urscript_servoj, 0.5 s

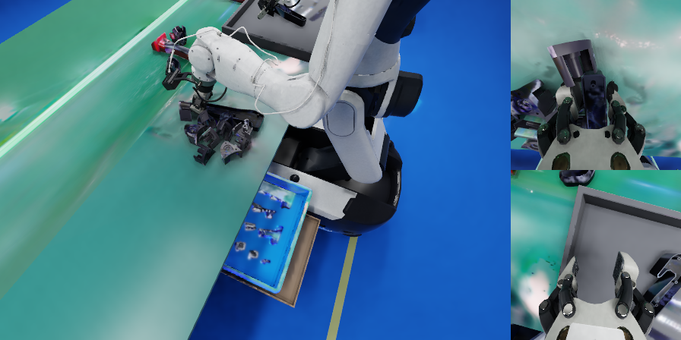R joints -99 -56 87 -116 -60 2 56, 389 -271 101, 59 17 -79, 27 -96 0, 67. L joints 79 -72 -75 -93 70 21 -74, 390 264 21, 26 3 -97, 12 -99 1, 42. Camera -1 728 643, 15 -44 -88, -91 -40 4
servoj([-1.7258, -0.9776, 1.5142, -2.0281, -1.0501, 0.0309, 0.9738]) # right
rq_move(113) # right
servoj([1.3822, -1.2623, -1.3008, -1.6200, 1.2183, 0.3733, -1.2987]) # left
rq_move(165) # left

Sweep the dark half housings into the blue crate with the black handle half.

rq_move(111) # right
servoj([1.4775, -1.1464, -1.3848, -1.6691, 1.1135, 0.3819, -1.2610]) # left
rq_move(255) # left
